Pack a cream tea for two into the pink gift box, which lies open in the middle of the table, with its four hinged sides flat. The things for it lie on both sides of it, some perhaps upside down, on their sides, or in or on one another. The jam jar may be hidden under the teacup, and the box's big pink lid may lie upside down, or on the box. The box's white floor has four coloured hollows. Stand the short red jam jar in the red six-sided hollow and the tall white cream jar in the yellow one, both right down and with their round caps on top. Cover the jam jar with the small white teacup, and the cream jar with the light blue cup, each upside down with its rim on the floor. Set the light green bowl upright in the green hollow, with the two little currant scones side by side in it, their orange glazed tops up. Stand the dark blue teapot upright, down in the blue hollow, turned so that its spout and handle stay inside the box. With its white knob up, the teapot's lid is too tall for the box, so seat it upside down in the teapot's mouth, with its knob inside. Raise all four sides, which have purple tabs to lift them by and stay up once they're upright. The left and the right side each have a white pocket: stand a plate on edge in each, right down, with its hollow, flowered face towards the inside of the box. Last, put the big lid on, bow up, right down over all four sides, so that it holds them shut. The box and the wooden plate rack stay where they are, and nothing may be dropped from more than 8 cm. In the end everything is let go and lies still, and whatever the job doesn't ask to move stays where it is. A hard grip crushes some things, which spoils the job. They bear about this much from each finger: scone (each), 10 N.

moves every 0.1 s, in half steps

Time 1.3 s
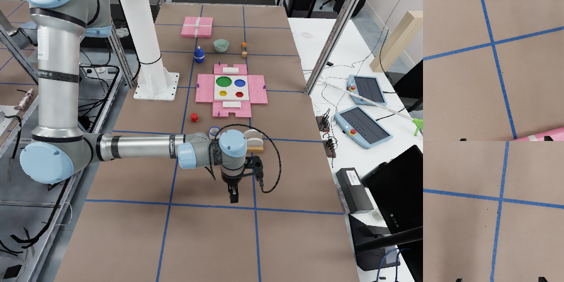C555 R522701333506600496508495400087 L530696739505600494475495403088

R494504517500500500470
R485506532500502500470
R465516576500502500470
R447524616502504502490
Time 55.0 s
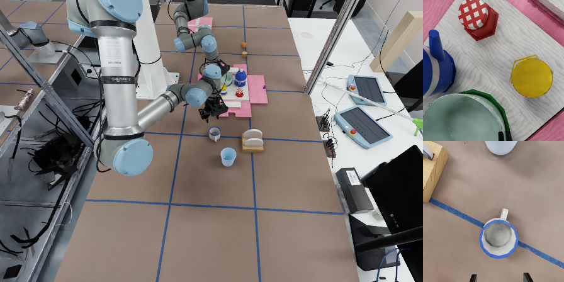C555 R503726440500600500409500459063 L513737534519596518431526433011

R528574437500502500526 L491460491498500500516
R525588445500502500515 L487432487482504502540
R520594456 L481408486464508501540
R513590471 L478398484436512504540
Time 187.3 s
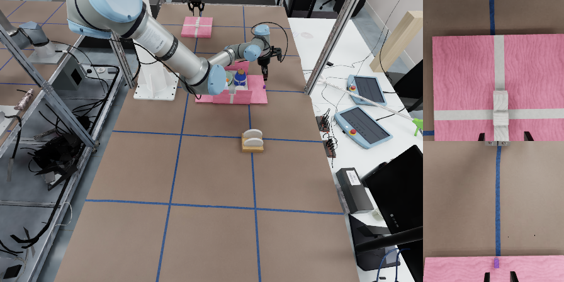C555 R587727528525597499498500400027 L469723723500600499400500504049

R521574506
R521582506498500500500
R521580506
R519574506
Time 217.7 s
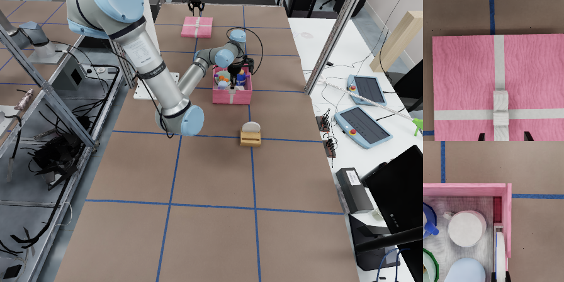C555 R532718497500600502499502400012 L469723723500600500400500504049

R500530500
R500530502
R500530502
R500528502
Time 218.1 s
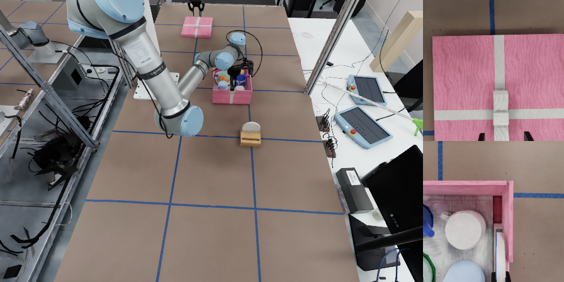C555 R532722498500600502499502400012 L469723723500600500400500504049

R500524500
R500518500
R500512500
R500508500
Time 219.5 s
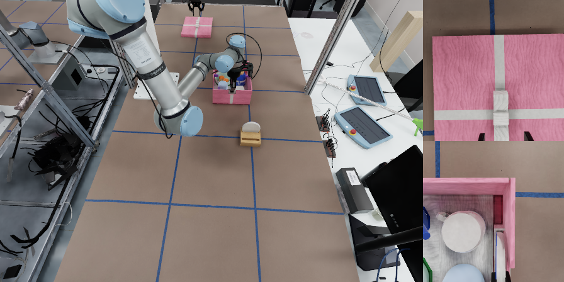C555 R532725498500600502499502400012 L469723723500600500400500504049

R501498508
R501500508
R500500500
hold
R500500496
R500500496
R497500494
R497500494
R499500494
R500500496
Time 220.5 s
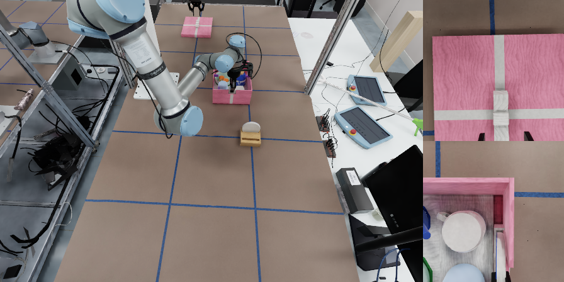C555 R532725498500600502499502400012 L469723723500600500400500504049

hold
R500498498500500500516
R500498498500500500516
R502498498500500500516
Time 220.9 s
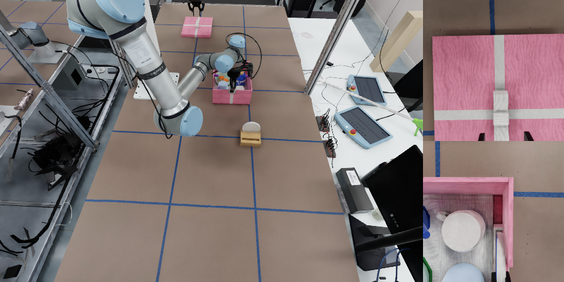C555 R532724498500600502499502400013 L469723723500600500400500504049

R502500498500500500516
R500500498500500500513
hold
hold
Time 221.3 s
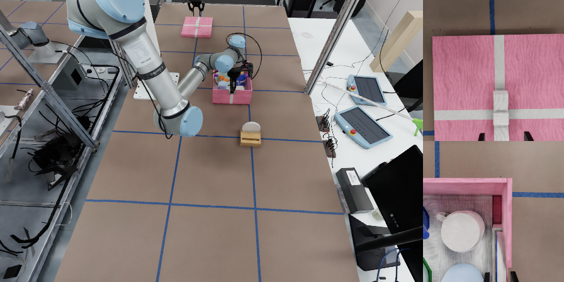C555 R532724497500600502499502400028 L469723723500600500400500504049

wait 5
R500482502
R500464500
R509442471500500500505
R519424444500500500505
R534432390502500500505
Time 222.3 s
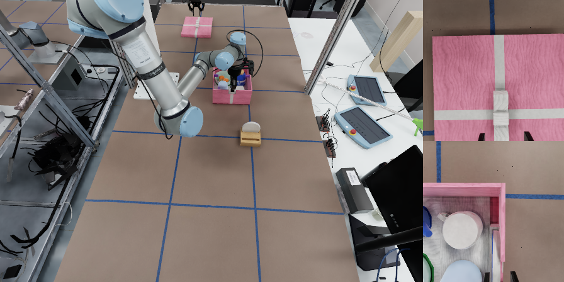C555 R533719495500600502499502400029 L469723723500600500400500504049

R545448343502502500505
R554464310
R558476287
R561480279504500500500
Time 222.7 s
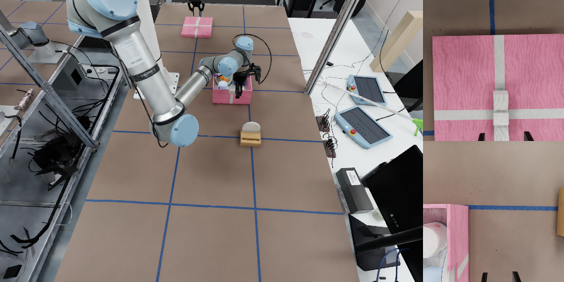C555 R539714474500600502499502400032 L469723723500600500400500504049

R563484273
R562484271
R562486271504502500500
R558490289
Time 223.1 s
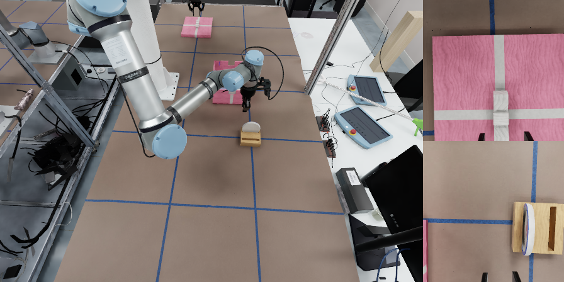C555 R546712447500600504499504400032 L469723723500600500400500504049

R552490308
R542492349
R531494384
R521496426
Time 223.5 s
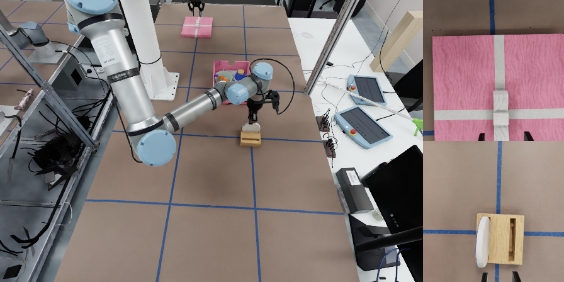C555 R552711427500600505498505400032 L469723723500600500400500504049

R512498455
R506500475
R503500488
R501502494
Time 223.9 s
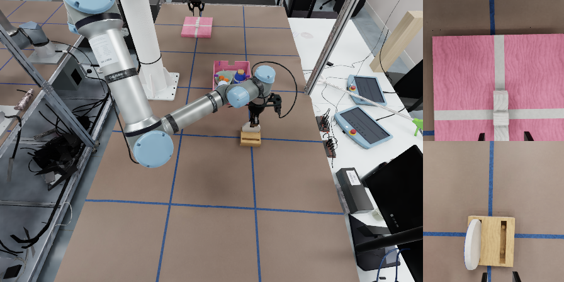C555 R553710424500600505498505400032 L469723723500600500400500504049

R502502496
hold
hold
hold
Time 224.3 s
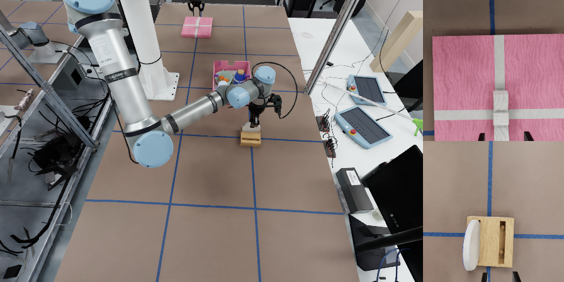C555 R553711423500600505498505400032 L469723723500600500400500504049

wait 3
R503506514
R509514527496502500500
R518534559488506501500
R527552588482508502500
R524568586482508502500
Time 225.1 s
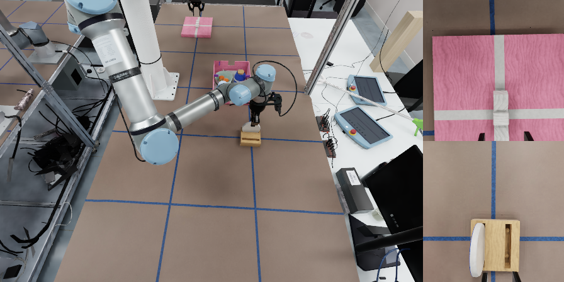C555 R555714428500600501496501400032 L469723723500600500400500504049

R521576576484508502500
R513578553488506501500
R507576533492504501500
R504562520
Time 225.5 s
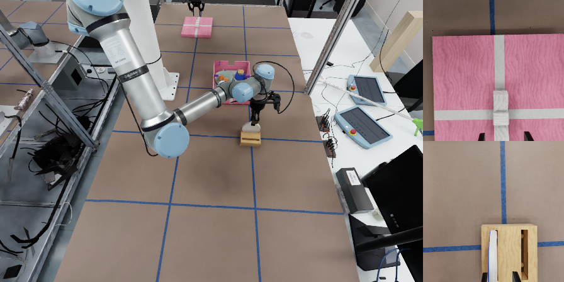C555 R557723435499600495493495400032 L469723723500600500400500504049

R501550510
R501534506
R498520504
R498512504
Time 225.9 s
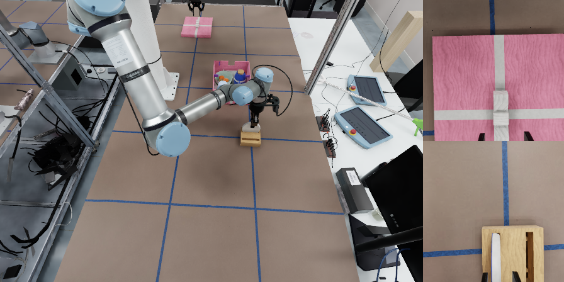C555 R557728436499600495493495400032 L469723723500600500400500504049

R498506504
R498504504500500500467
R498502504500500500467
R500502502500500500467
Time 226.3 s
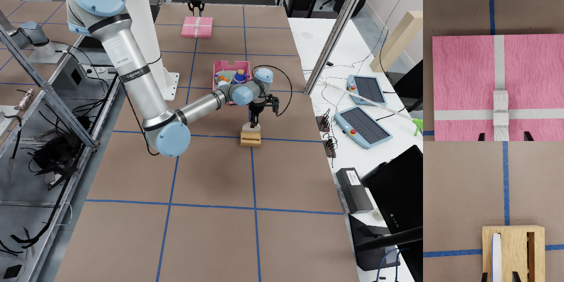C555 R557728436499600495493495400027 L469723723500600500400500504049

R500500502
R500500502500500500478
R500500502500500500488
R500500500500500500488
R500500500500500500488
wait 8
R500486500
R500472500
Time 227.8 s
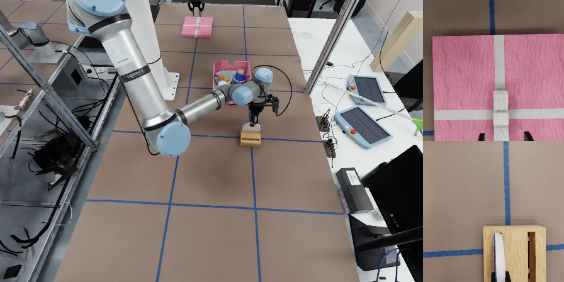C555 R557728436499600495493494400012 L469723723500600500400500504049

R500436502
R500400504502502500490
R495376535502526498490
R488360567500548498490
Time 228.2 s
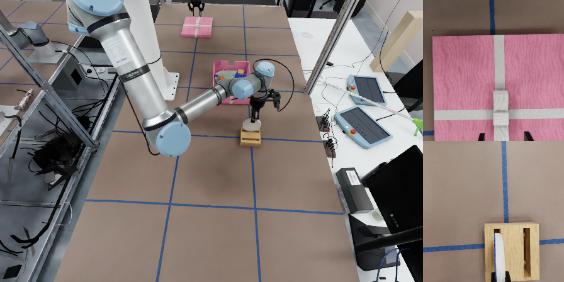C555 R556719438499600495490495401012 L469723723500600500400500504049

R482358606500576498490
R475362635500598498490
R471372654500612498490
R468382666500620498490
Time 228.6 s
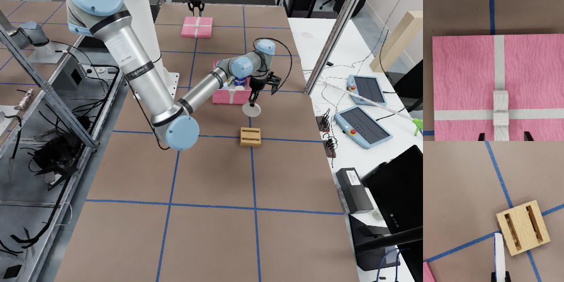C555 R554702452498600495454495411012 L469723723500600500400500504049

R465396674500624498490
R465408676500626498490
R465420676500626498490
R465432676500626498490
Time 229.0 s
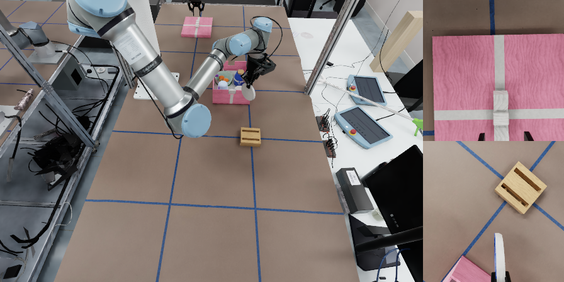C555 R550691473496600497416495446012 L469723723500600500400500504049

R465444676500626498490
R465456678500626498490
R467472676500626498490
R467482676500626498490
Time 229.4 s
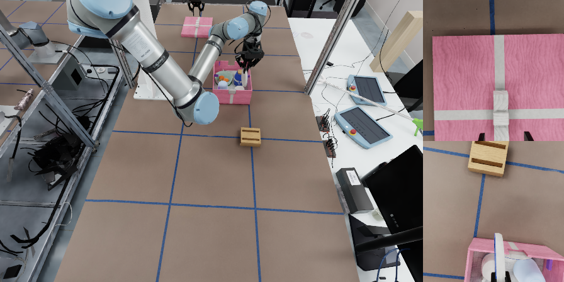C555 R546686495496600499400496495012 L469723723500600500400500504049

R467496676500626498490
R467506676500628498490
R465520678500628498490
R465530678500628498490
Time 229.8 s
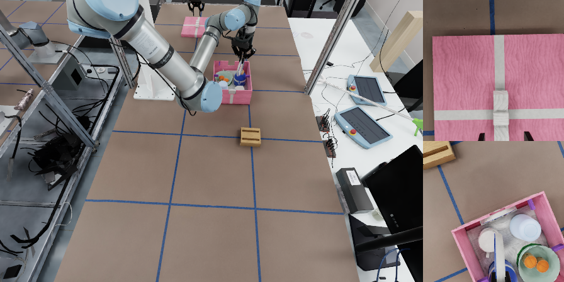C555 R542686516497600500412497547012 L469723723500600500400500504049

R465544678500626498490
R465554678500626498490
R467568678500626498490
R467578678500626498490
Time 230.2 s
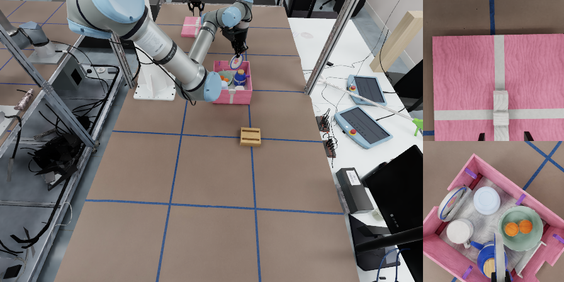C555 R538692537498600501447498585012 L469723723500600500400500504049

R468592668500618498490
R471600656500612498490
R477598617500584498490
R482592584500560498490
